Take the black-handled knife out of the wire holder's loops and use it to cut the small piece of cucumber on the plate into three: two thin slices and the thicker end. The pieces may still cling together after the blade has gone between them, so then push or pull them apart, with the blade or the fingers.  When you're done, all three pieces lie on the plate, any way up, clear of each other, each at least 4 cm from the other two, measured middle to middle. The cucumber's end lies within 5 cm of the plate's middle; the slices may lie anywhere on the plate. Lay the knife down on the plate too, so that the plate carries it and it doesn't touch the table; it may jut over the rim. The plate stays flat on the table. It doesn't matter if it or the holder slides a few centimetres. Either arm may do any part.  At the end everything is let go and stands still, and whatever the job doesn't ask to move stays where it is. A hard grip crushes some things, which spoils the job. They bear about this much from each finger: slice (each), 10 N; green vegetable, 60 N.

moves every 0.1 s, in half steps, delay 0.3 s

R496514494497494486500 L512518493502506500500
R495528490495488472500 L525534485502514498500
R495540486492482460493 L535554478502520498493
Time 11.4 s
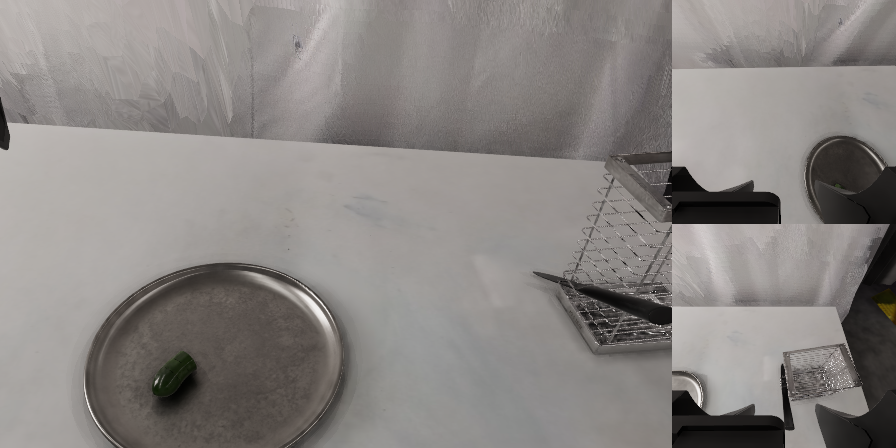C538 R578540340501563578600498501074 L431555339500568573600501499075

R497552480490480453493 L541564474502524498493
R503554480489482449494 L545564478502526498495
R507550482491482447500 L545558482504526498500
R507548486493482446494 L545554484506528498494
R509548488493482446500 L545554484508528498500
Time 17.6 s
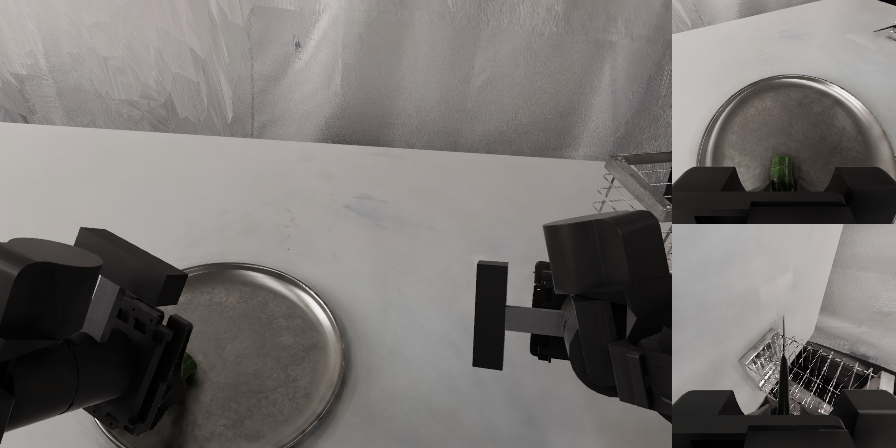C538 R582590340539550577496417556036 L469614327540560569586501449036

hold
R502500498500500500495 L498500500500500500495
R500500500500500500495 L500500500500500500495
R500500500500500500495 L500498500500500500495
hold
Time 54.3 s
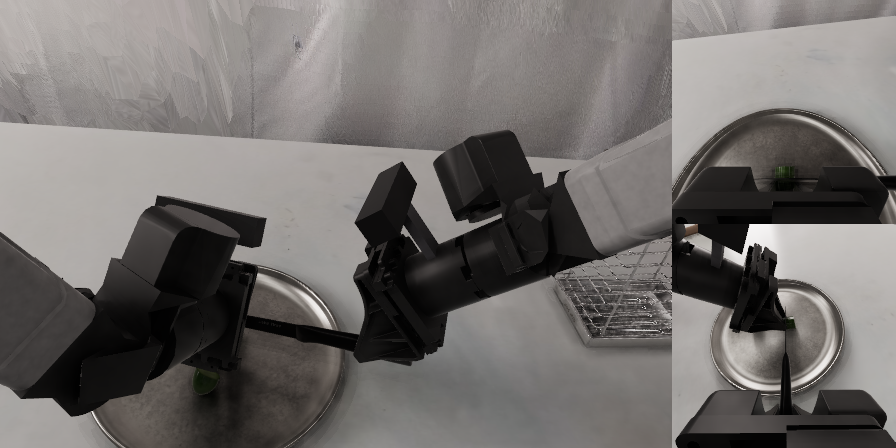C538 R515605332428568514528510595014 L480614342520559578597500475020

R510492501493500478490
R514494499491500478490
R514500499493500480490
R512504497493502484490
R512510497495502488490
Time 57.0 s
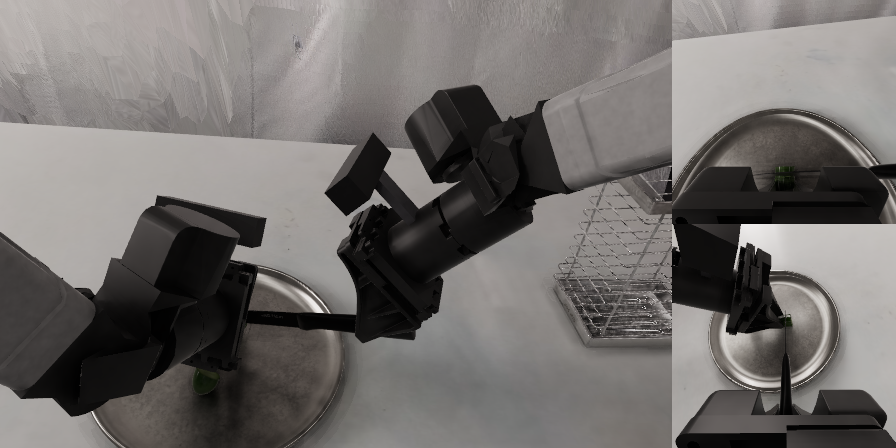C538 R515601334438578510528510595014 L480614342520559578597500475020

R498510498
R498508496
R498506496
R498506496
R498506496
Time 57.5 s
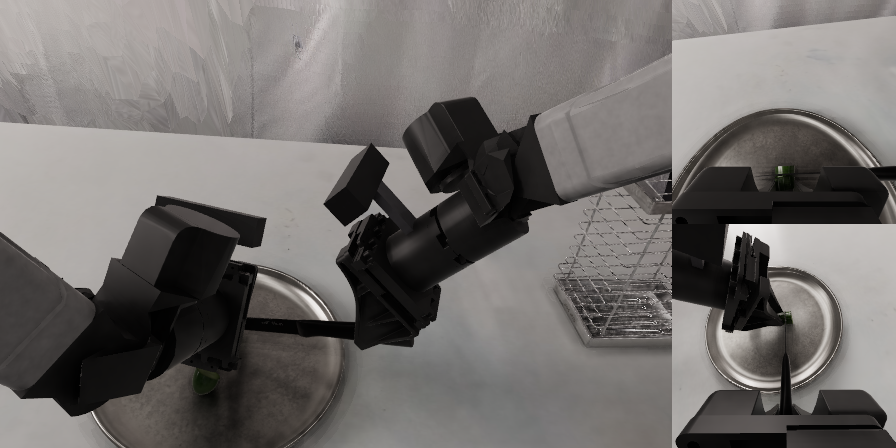C538 R515603334438578510528510595014 L480614342520559578597500475020

R500504496
R500504498
hold
hold
hold
R500510496
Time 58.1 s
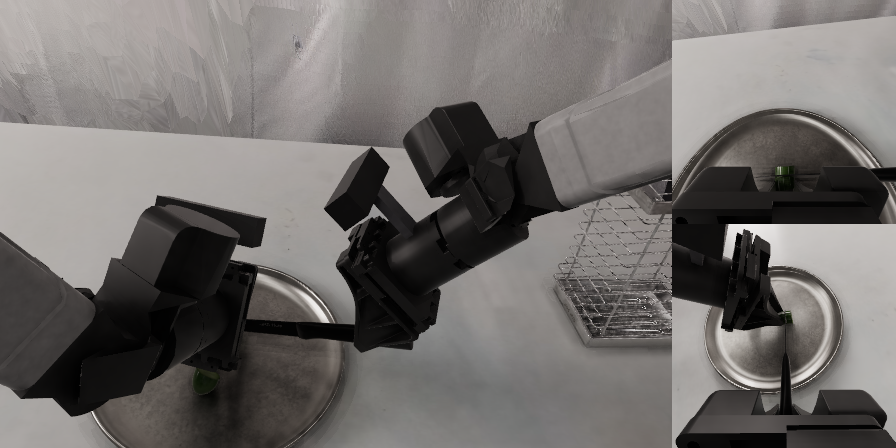C538 R515604334438578511528509596014 L480614342520559578597500475020

R502520496
R504528496
R508532494
R510522495
R512510495
R512504495
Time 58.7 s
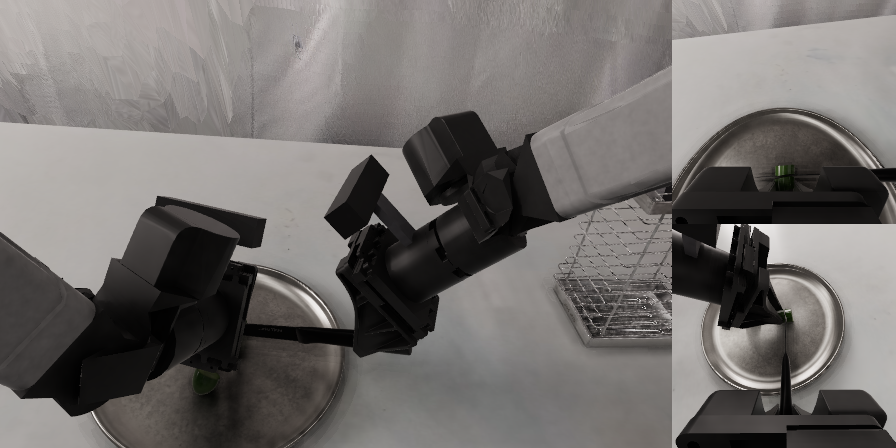C538 R515606334438577511528509596014 L480614342520559578597500475020

R512502495
R512500497496504500490
R510500499496506500490
R512498505496512500490
R515498513496518498490
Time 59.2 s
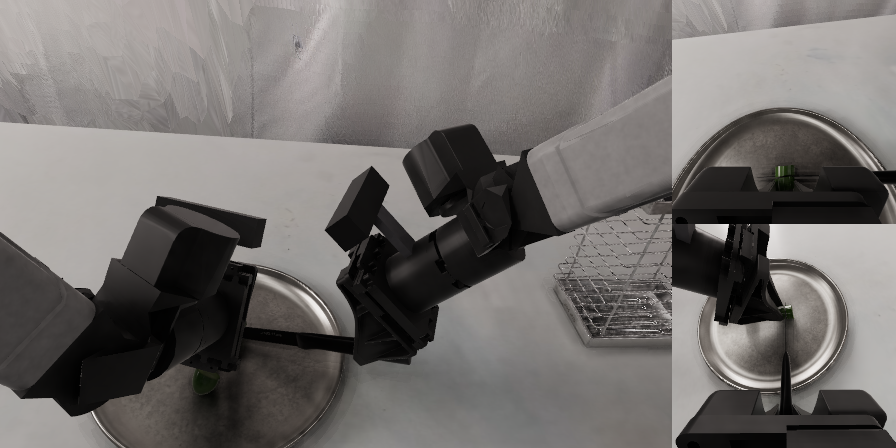C538 R515608333437577511528509596014 L480614342520559578597500475020

R519498523498528498490
R522496535500536498490
R522496537502532498490
R518494535502526498490
R503492528490518507490
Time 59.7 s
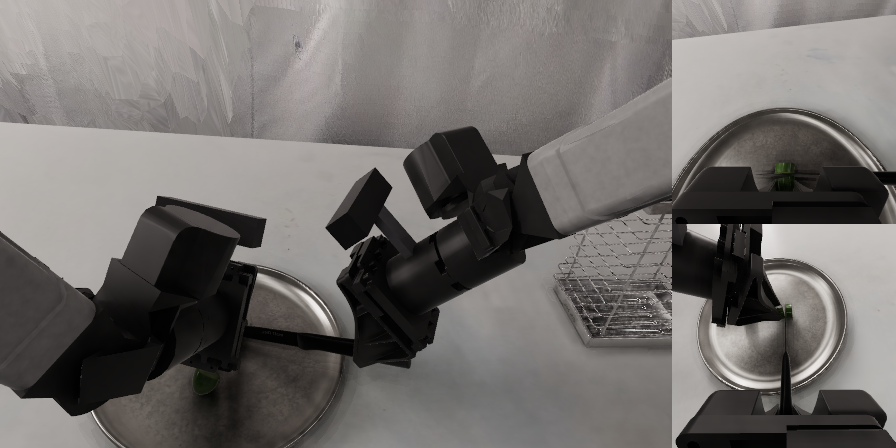C538 R515609333438577513533511594014 L480614342520559578597500475020

R487494519475512515490
R473494519463510522490
R465490512455506526490
R474486501465504520490
R476484491465502520490
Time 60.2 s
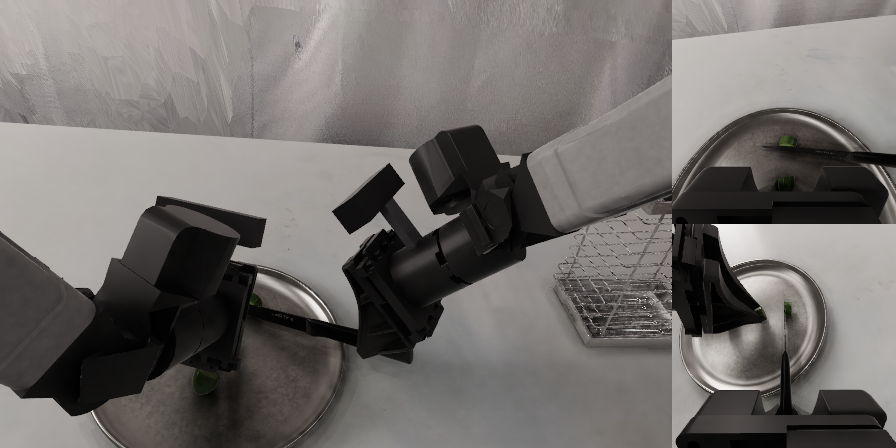C538 R517610336439577517543515589014 L480614342520559578597500475020

R479484487465502520490
R476484495465502520490
R484484499473502517490
R486484497475502515490
R482486497475502517490
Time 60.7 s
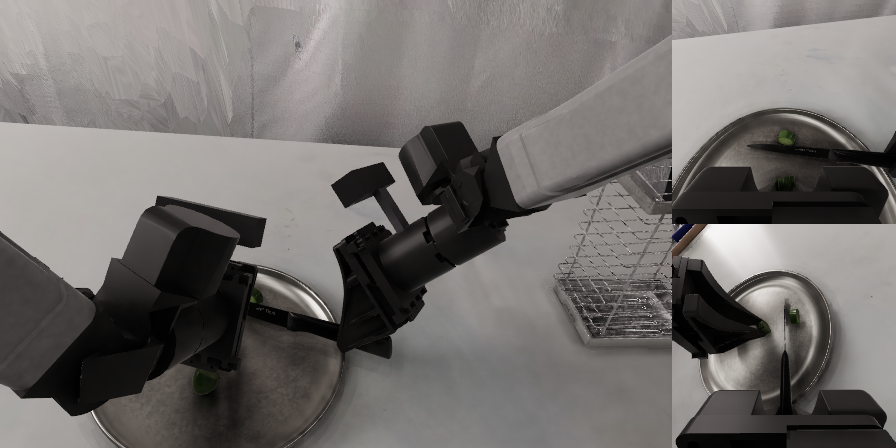C538 R511611338430572502543539582014 L480614342520559578597500475020

R478486497471500519490
R478488497471500519490
R486490495477500513490
R494492494484502507490
R498492494490502503490
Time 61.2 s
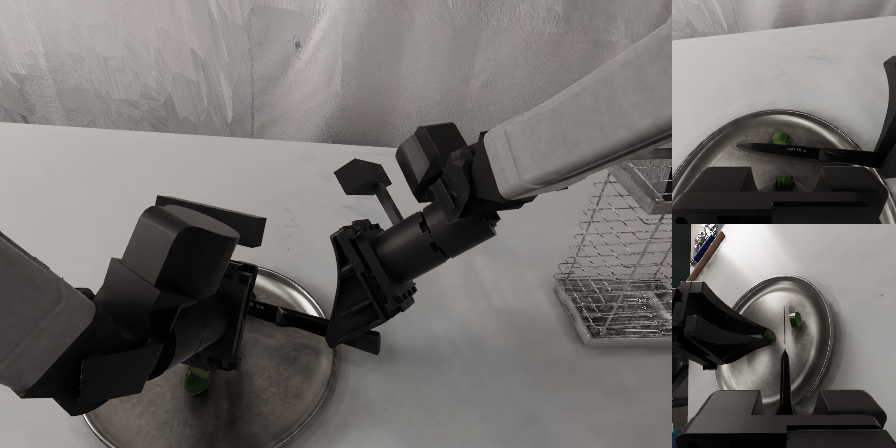C538 R508610339424565494540553575014 L480614342520559578597500475020

R500494496492502504490
R502494498492502504490
R502494498492500504490
R500494496494500502490
R500494500
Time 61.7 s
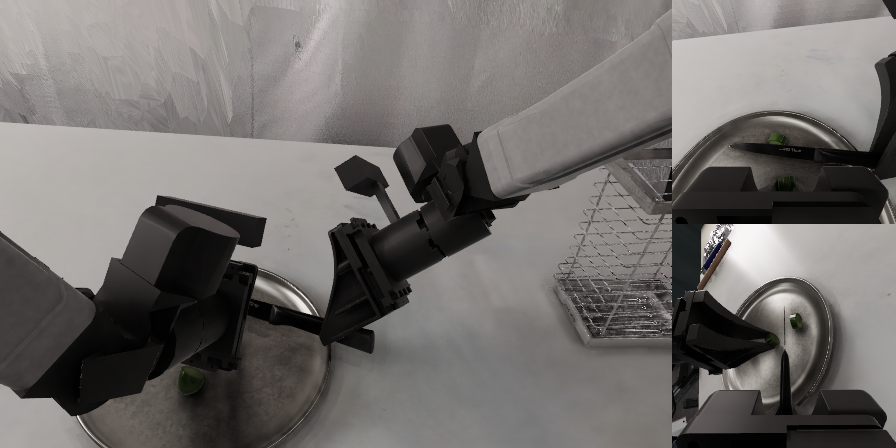C538 R506609339422562491538558572014 L480614342520559578597500475020

R502494504
R500494506
R500494508
R500496508
R500498506
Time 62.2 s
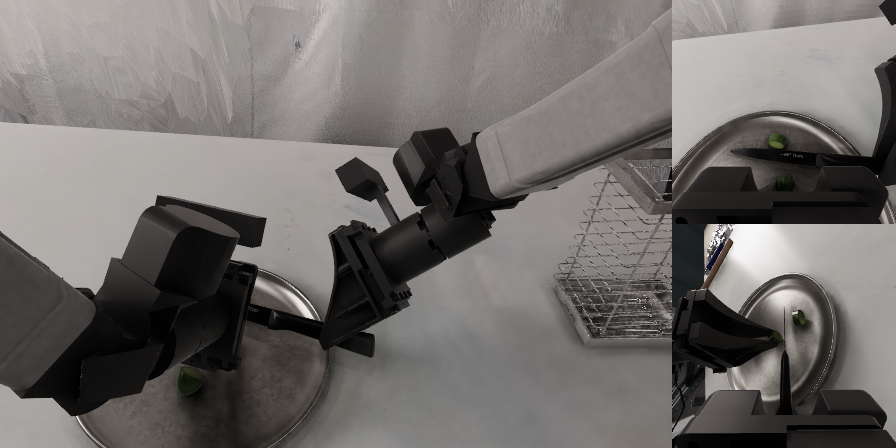C538 R506609337422562489538561570014 L480614342520559578597500475020

hold
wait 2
R490498501 L500502500500500502514
R480498501 L500502500500500502510
R480498501 L500500500500500500516
R486498503 L498500500500500500506
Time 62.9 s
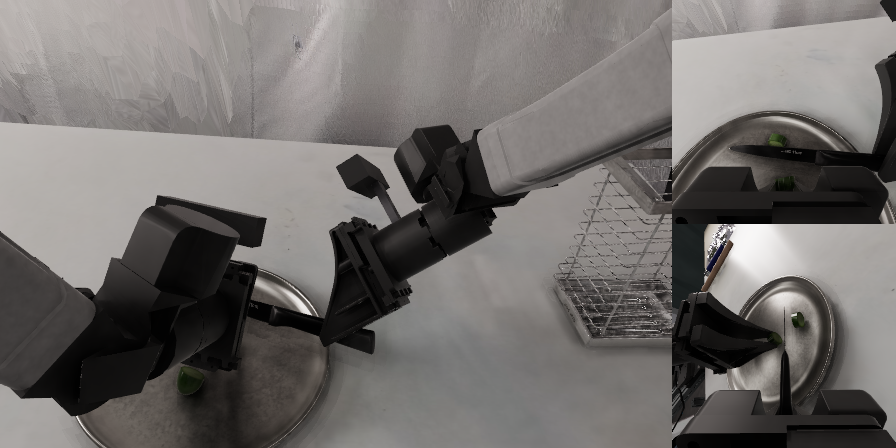C538 R506609338422561489538561570014 L480614342520559578597500475022

R488502499 L500500500500500500509
R490504497
R492504500
R492504500
R494504498
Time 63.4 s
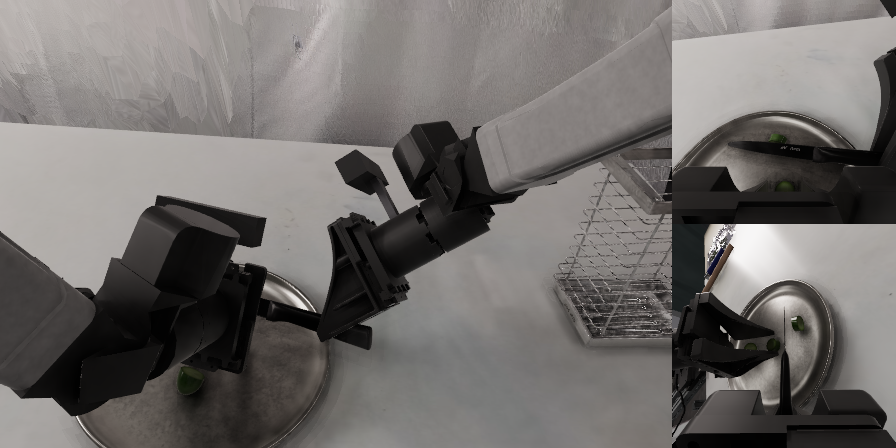C538 R505608339421561490538561569014 L480614342520559579597500475040

R496504500500500500514
R500504502500500498514
R502504502500500498513
hold
R504502498
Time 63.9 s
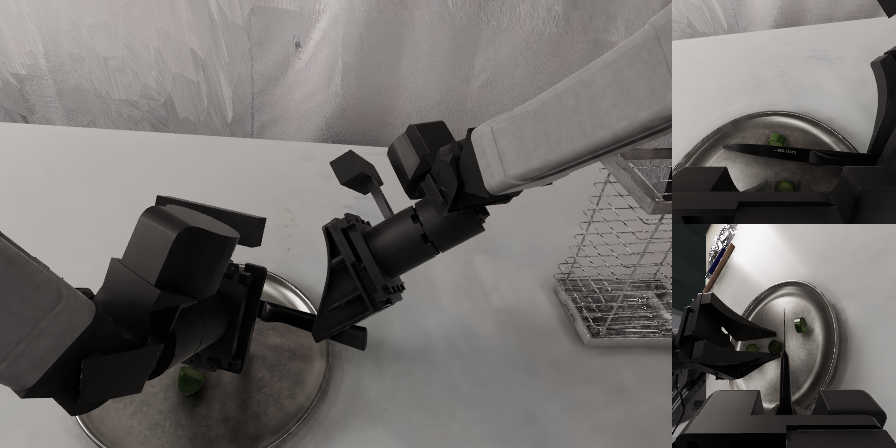C538 R504608338421561490537561570014 L480614342520559579597500475040

R504502498
R504502498
R504502498 L496484492
R504502498 L495468484
R506488506 L490452469
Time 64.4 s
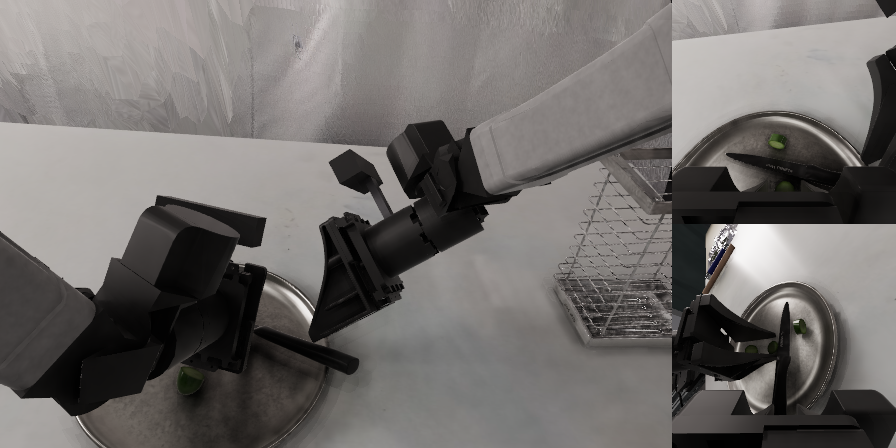C538 R504608339421561490537560570027 L480614342520559579597500475040

R509472517 L486450455
R513448519500500500508 L480464431494500506500
R517430515500500500508 L471484412488500507500
R526416503500500500515 L465500408483500509500
R530404498500500502509 L464508418483498509500
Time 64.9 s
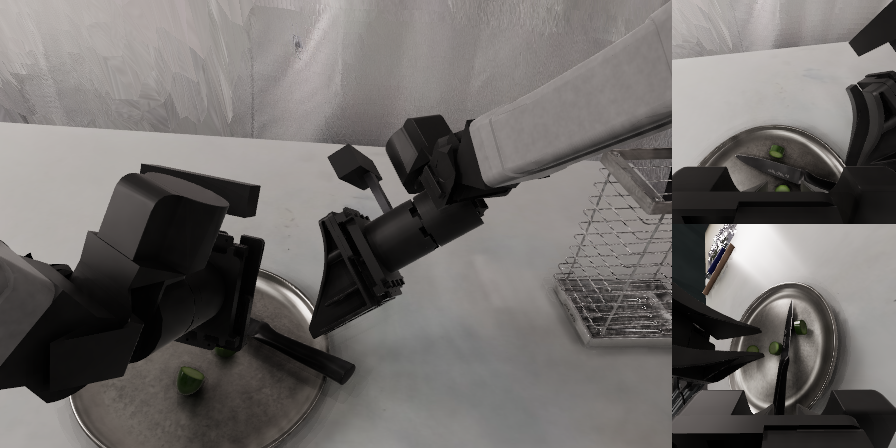C538 R504606340422561489538560570028 L481602341522553582597498475040

R526394497504500502506 L468512432485496509500
R518398499506500504500 L471518440485496509500
R512424499506500504500 L474524455487496509500
R508450496 L474522457487498509500
R506468496 L476520457489498509500
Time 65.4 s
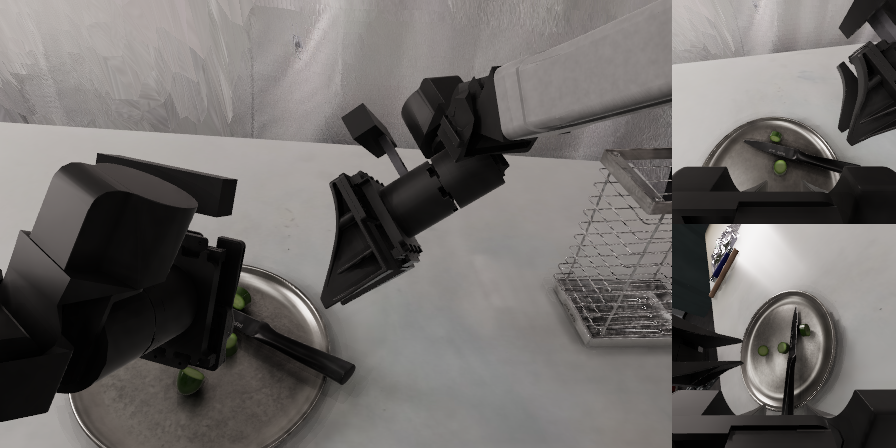C538 R507597341423562488539561569046 L479595331523553581596498474040

R506474500 L478516455490498507500
R504472502504500504500 L480516459490498507500
R504472504506500504500 L478520463490498507500
R502474504506500504500 L478522463490498507500
R500476504506498506500 L478522463490498507500
